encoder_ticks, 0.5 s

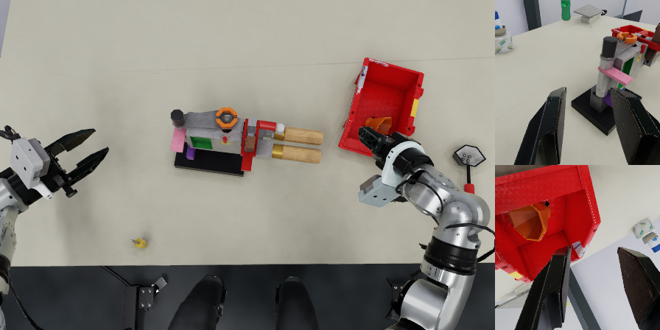R joints -46 -52 -5 26 -85 -72 24, 397 -199 113, 63 33 -70, 7 88 48, 37. L joints -74 94 -99 18 -105 -29 -58, 324 244 182, 68 -72 -12, -72 -69 0, 34. Camera 137 -6 823, 26 2 -97, 8 -100 0
1524,1454,1986,2339,1081,1225,2325,37,1203,3123,918,2252,849,1713,1385,34

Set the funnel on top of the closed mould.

1494,1430,2123,2384,892,1324,2152,37,1203,3123,918,2252,849,1713,1385,35
